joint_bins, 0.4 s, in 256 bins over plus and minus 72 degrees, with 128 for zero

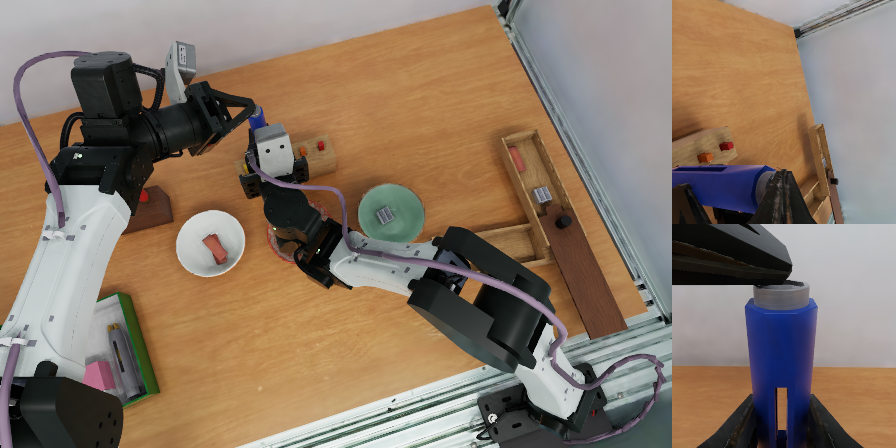R joints 42 131 78 53 39 1, 517 9 157, 100 4 -1, 4 -100 -3, 24. L joints -17 126 113 -22 46 -39, 523 16 228, 33 -86 -40, -24 -49 84, 0. Camera 153 -3 759, 29 -9 -95, -29 -96 0

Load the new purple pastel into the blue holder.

128 127 128 126 127 128 35 128 128 133 123 128 128 0
